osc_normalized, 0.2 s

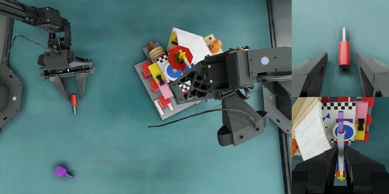R -5 -113 252, 19 4 -98, -42 91 -5, 7. L 10 214 19, -85 -13 -51, -15 99 0, 35. Camera -158 14 784, 21 -3 -98, 0 -100 3

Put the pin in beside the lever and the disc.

[0.000, 0.000, 0.000, 0.000, 0.000, 0.000, 1.00, -0.008, -0.002, -0.008, -0.016, 0.003, 0.018, 0.00]
